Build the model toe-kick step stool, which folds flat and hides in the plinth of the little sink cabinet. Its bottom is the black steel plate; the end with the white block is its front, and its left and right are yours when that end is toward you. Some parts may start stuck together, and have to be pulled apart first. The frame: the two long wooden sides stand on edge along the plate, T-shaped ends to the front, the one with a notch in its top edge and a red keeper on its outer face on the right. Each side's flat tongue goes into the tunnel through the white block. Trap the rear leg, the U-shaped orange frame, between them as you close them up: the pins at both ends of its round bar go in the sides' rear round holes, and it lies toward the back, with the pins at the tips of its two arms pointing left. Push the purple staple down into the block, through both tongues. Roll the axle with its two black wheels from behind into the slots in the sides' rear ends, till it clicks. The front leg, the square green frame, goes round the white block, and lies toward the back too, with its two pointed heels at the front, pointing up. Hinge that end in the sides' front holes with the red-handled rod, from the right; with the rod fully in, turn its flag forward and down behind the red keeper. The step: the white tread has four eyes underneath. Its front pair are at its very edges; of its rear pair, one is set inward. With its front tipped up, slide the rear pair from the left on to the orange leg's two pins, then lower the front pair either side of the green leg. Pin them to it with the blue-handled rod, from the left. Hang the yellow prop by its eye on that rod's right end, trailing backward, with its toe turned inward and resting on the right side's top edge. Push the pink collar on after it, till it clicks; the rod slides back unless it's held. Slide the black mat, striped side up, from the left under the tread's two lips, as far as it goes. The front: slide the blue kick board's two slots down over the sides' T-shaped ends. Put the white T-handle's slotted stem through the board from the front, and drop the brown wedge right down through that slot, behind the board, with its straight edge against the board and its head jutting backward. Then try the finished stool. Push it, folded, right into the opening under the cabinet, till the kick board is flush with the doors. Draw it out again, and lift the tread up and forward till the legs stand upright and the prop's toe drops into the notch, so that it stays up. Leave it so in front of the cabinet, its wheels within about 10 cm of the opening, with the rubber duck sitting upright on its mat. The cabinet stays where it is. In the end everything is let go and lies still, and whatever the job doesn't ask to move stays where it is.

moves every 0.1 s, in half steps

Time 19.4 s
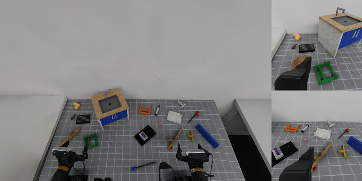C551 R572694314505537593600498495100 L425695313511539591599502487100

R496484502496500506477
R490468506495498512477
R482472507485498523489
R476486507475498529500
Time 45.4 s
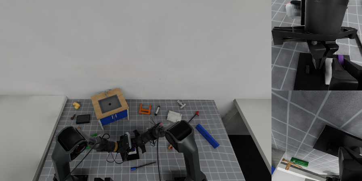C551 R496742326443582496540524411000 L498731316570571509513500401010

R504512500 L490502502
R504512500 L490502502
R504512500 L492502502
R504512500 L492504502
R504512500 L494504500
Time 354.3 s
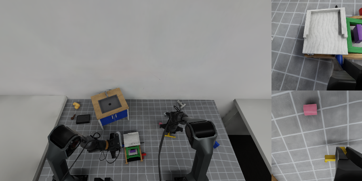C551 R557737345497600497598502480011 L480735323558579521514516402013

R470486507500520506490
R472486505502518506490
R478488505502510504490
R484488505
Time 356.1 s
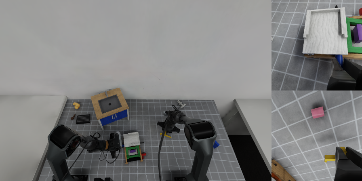C551 R551735346492600498592507461011 L480735323558579521514516402013

R460496496494548508490
R460498494494548508490
R460496496494548508490
R460496494492548508490
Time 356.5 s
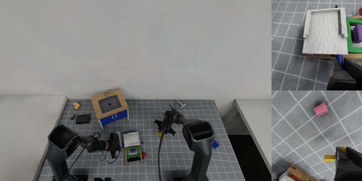C551 R544735345487599498578509438011 L480735323558579521514516402013

R460496494492548508490
R460496494490548508490
R460496492490548508490
R460494492490548506490
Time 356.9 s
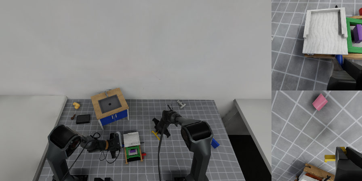C551 R538734344482598498558509419011 L480735323558579521514516402013

R459496490488548507490
R459494490488548507490
R459494490486546509490
R459498488486546509490
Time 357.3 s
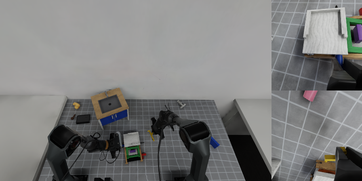C551 R531733343478597497534505406011 L480735323558579521514516402013

R459500488486546507490
R472502491490532504490
R482514495494520502490
R490522497496508500490
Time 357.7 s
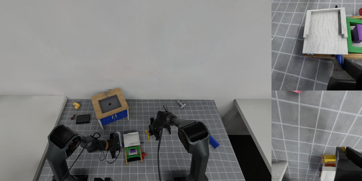C551 R526733341474597496518500402011 L480735323558579521514516402013

R492528498
R494530498498504500490
R494524502
R492518500
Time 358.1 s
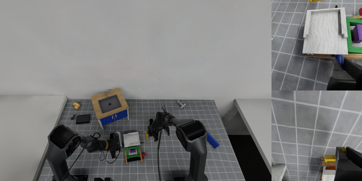C551 R525735341474596495516499401011 L480735323558579521514516402013

R492514498
R490510499
R488510499
R492510500
